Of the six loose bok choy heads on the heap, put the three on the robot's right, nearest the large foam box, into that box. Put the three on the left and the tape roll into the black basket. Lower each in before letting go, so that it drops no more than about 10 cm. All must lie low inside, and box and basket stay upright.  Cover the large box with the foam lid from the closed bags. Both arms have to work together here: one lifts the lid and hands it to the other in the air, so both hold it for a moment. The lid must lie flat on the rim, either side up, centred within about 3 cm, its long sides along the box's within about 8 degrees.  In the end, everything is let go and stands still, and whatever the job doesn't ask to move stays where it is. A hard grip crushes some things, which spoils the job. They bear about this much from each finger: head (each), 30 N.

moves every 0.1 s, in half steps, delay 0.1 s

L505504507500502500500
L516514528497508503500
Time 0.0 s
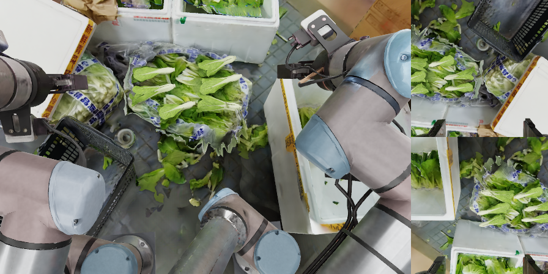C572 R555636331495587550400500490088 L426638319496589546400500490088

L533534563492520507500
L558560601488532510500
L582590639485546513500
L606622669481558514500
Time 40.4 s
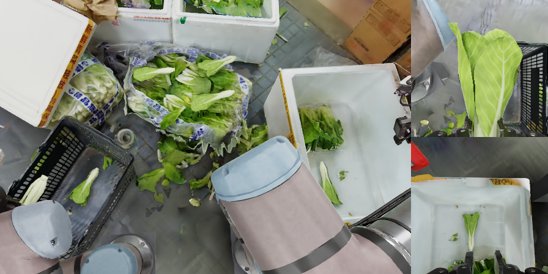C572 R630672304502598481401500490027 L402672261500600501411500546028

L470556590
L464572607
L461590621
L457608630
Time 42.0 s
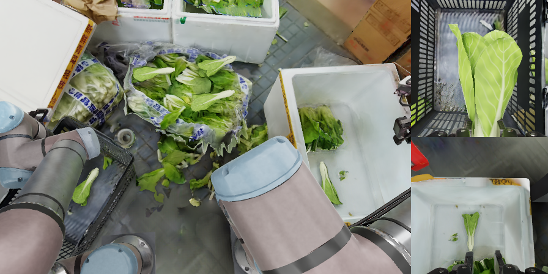C572 R630672304502598481401500490027 L387744309500600501411500546028

L512706472
L517692459
L520678445
L524662438
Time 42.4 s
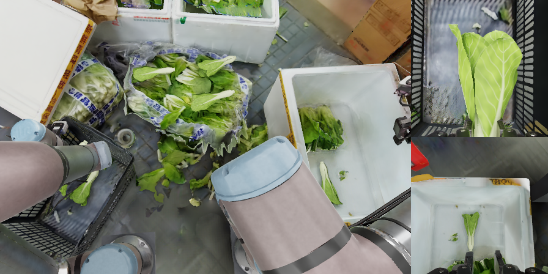C572 R630672304502598481401500490027 L388769307500600501411500546028

L525644432
L524628427
L524610427
L523594431
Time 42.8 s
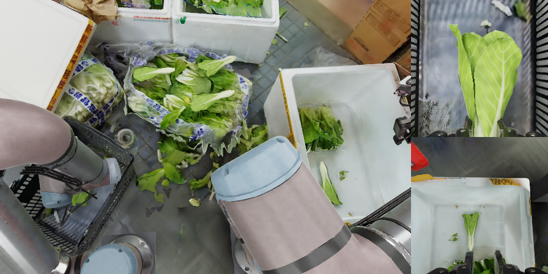C572 R630672304502598481401500490027 L391786299500600501411500546028

L520578437
L518562445
L514546454
L512532466
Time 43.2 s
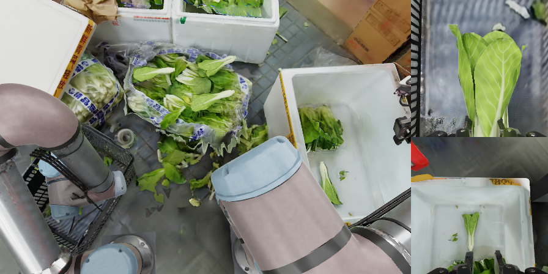C572 R630672304502598481401500490027 L394794292500600501411500546028

L508520475
L505512485
L503508488
L502504492
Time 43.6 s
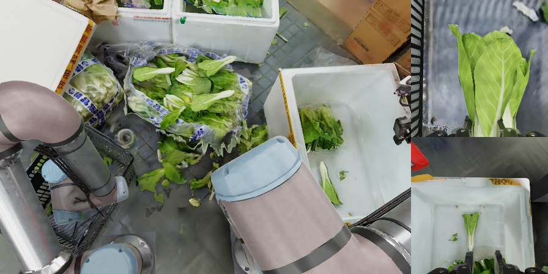C572 R630672304502598481401500490027 L394797290500600501411500546028

L501504494
L501502496
hold
hold
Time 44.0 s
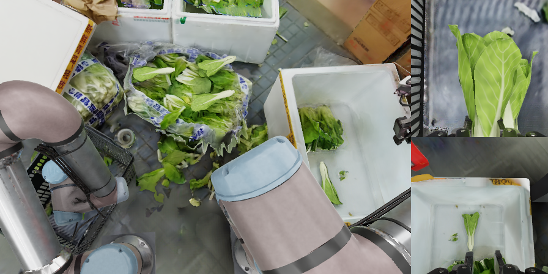C572 R630672304502598481401500490027 L395797290500600500411500546028

hold
hold
L500494500500500500523
L500490500500500500523
L500470500500500500523
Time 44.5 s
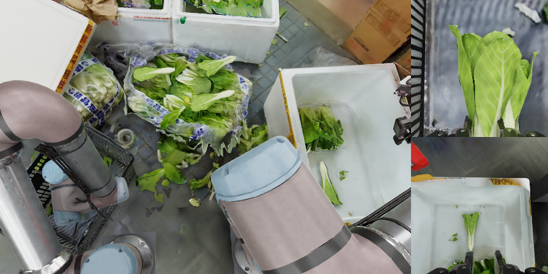C572 R630672304502598481401500490027 L395797289500600500411500546028

L500450502500500500523
L499414504500500500516
L499384506
L500360510
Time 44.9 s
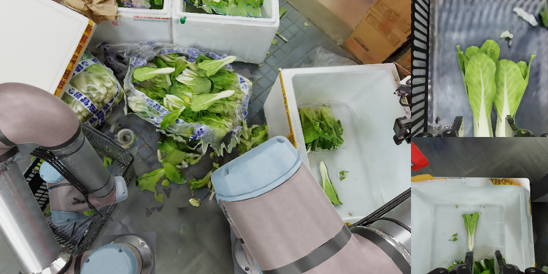C572 R630672304502598481401500490027 L395790289500600500411500546051

L501346515
L505340526
L511338535
L518344551
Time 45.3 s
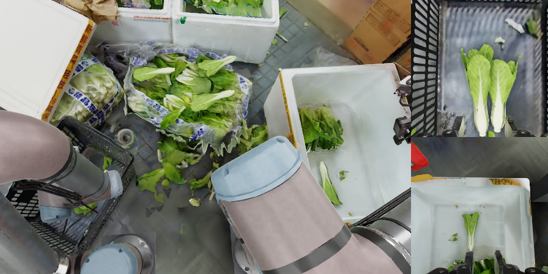C572 R630672304502598481401500490027 L395772291500600499411501546051

L524348567
L533358583502510500500
L541368595502518500500
L550380607502526500500
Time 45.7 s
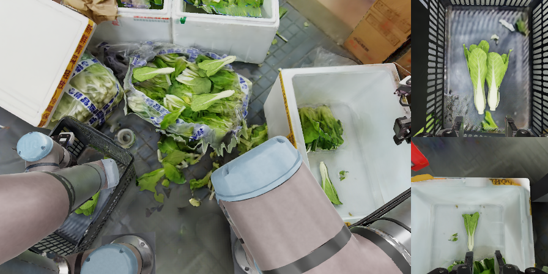C572 R630672304502598481401500490027 L398755299500600499412500547051

L556390617502530500500
L563396624500532500500
L568400630500534500500
L573402633500534500500
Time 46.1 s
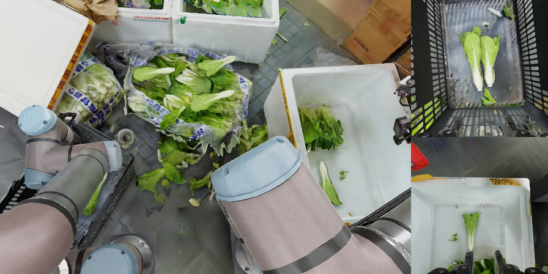C572 R630672304502598481401500490027 L404742313500600499418500558051

L557424603502526500500
L561424605502526500500
L562422608502528500500
L570414620502530500500
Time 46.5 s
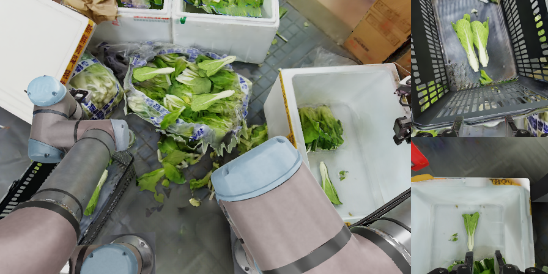C572 R630672304502598481401500490027 L412733326500600500425500567051

L578406630500532500500
L583402635500534500500
L565424604500526500500
L567422605500526500500
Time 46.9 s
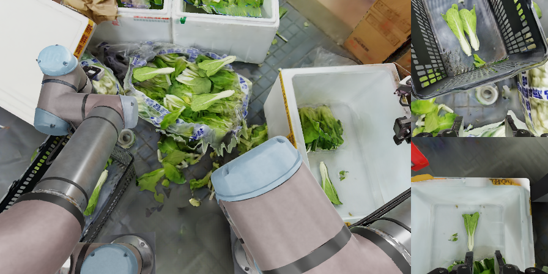C572 R630672304502598481401500490027 L421722342500600500435500576051

L569420607500526500500
L576414619500530500500
L582406629500532500500
L566426602502526500500
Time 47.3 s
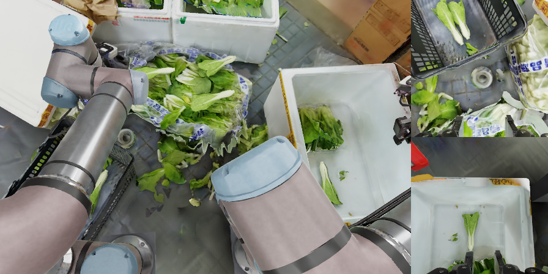C572 R630672304502598481401500490027 L429712354500600499444500583051

L548448572502518500500
L528470541502510500500
L516484522
L508492510
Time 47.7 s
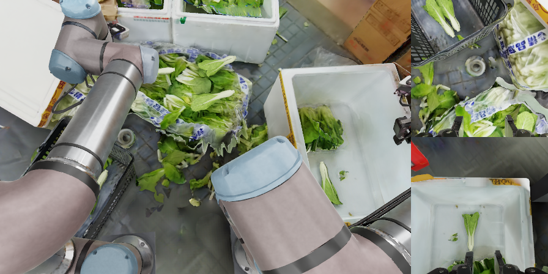C572 R630672304502598481401500490027 L434707363500600500450500586051

L505496505
L502498502
hold
hold
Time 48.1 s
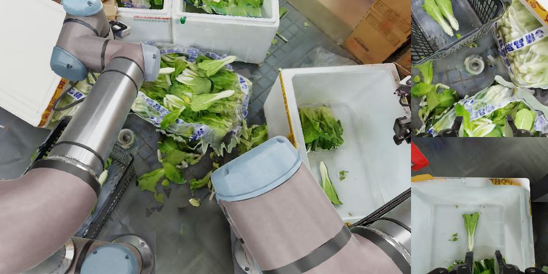C572 R630672304502598481401500490027 L435706363500600500450500587051

hold
R500500502
R500504510500504500500
R498508520500508498500
R494514536503512497500
R491522551503516497500
R487528569505520495500
R482536584507526495500
